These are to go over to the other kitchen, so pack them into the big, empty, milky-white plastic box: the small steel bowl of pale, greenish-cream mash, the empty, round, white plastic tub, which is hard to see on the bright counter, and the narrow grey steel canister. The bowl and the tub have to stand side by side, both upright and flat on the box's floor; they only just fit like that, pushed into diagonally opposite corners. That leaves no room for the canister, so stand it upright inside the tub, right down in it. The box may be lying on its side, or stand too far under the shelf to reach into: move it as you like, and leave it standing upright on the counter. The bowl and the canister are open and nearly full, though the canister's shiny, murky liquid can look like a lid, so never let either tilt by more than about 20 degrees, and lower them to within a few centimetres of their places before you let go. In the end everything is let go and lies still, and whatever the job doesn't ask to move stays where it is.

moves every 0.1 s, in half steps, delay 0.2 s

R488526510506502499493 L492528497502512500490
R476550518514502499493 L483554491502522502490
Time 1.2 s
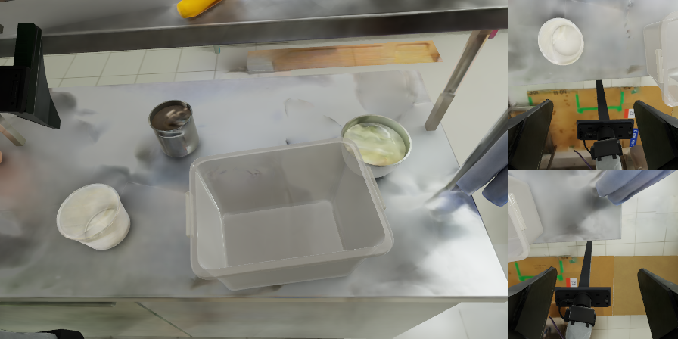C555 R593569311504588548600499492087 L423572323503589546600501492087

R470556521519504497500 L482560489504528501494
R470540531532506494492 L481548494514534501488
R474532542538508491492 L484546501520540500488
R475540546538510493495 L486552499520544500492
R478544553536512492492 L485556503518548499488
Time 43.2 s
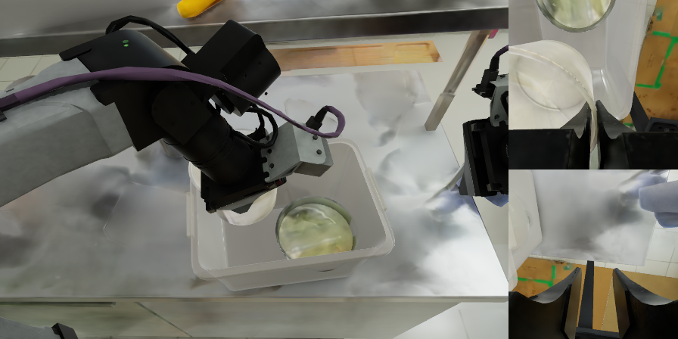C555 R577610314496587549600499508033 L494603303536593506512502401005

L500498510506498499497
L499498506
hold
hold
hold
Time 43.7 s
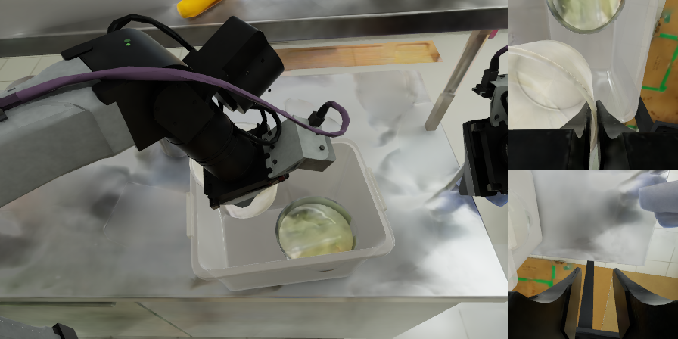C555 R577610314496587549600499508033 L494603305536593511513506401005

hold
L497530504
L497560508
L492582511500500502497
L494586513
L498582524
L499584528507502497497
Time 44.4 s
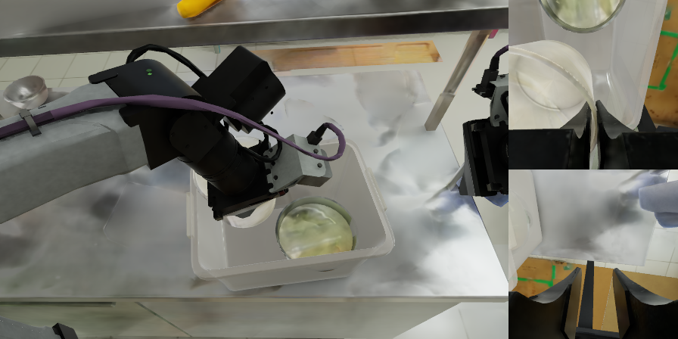C555 R577610314496587549600499508033 L494612305534594509513505401005

L499588528507502497497
L501594527504504499497
L500586524
L499584518
L498580512
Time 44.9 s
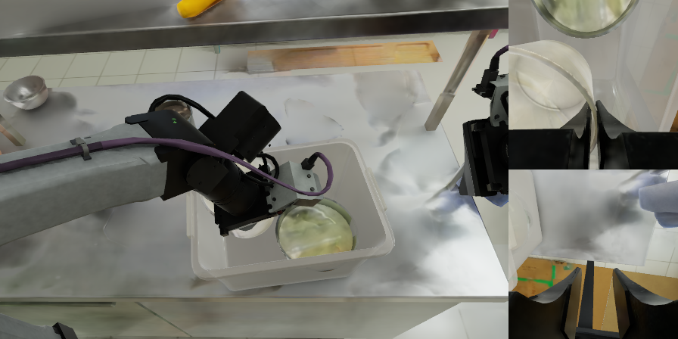C555 R577610314496587549600499508033 L493628307534593511514506401005

L495584507
L495588505
L495586505
L497576506
L497556506
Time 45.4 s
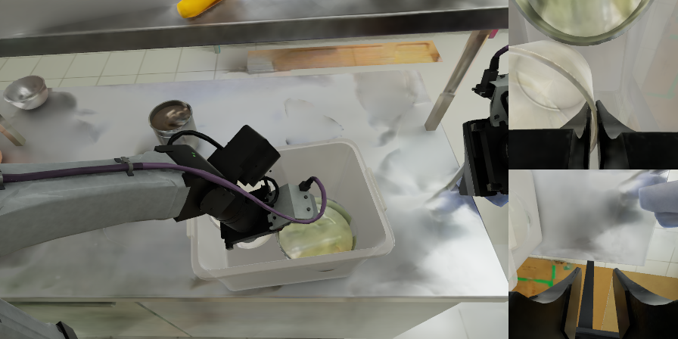C555 R577610314496587549600499508033 L493643307534593511514506401005

L497548506
L495544505
L492546501
L488544498
L489536496
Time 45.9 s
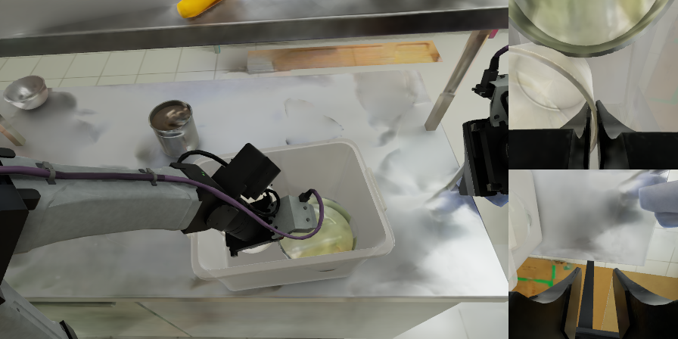C555 R577610314496587549600499508033 L494651308536592513514508401005

L488532498
L488534498
L489536496
L489538496
L489532494
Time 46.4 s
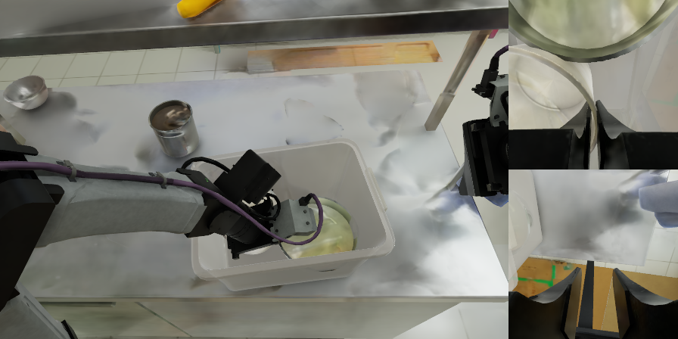C555 R577610314496587549600499508033 L494655309536592513515509401005

L489526494
L487522492
L487520492
L487520492
L487518492
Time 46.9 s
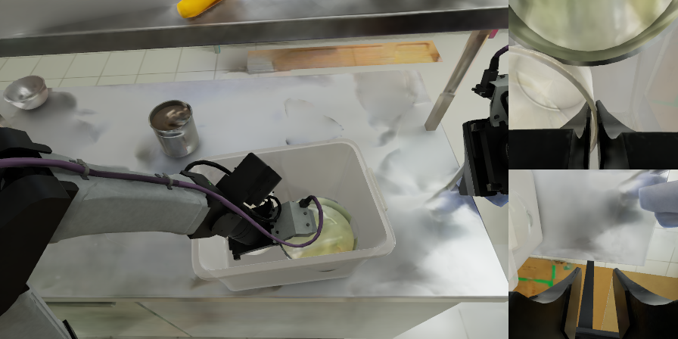C555 R577610314496587549600499508033 L494657309536592514515509402005

L491512492
L497504493
L501500496
L501500496
hold
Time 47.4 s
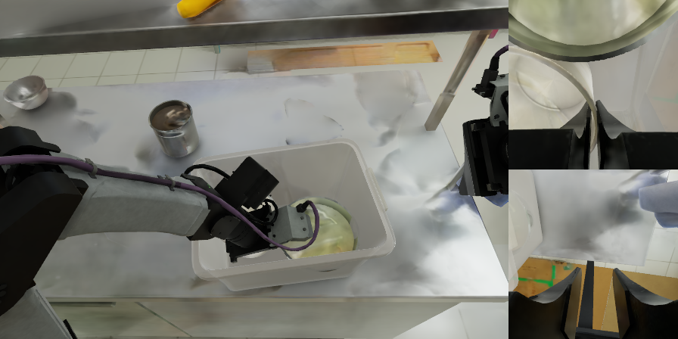C555 R577610314496587549600499508033 L492659309535593512513508401005

hold
hold
hold
L498500498500500500531
L498500498500500500531
L500500498500500500523
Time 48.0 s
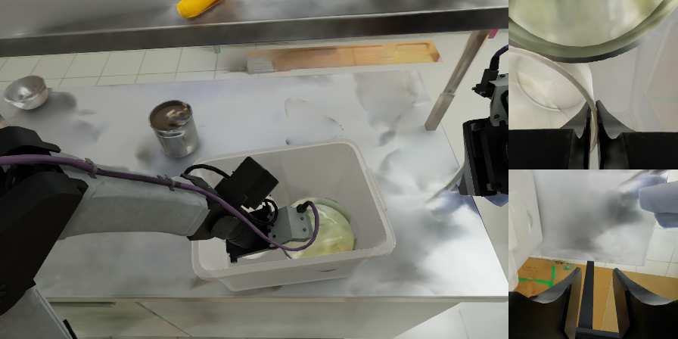C555 R577610314496587549600499508033 L492659308535593511513507401008

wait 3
L502480500
L502460500
L502440500
L504420503
L506382509
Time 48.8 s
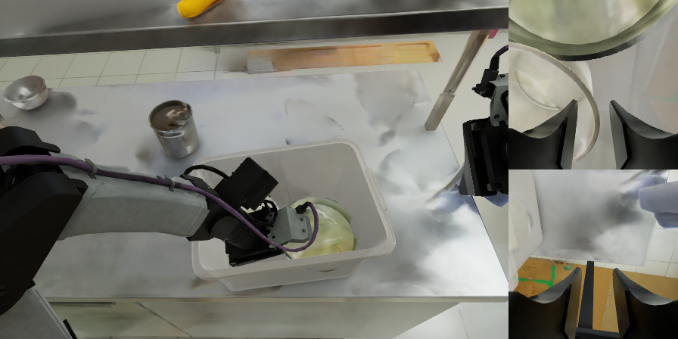C555 R577610314496587549600499508033 L492659308535593511512507401034

L504356509
L499338504
L488336498
L473352493495498505500
L459368490493496505500
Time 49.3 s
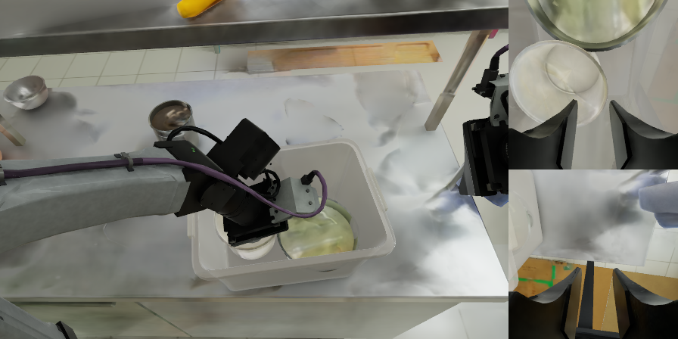C555 R577610314496587549600499508033 L495637311538591514513510401034

L433412498492488499500
L417446509494482491500
L414470517497480485500
L417486519497480481505
L427490523502482478505
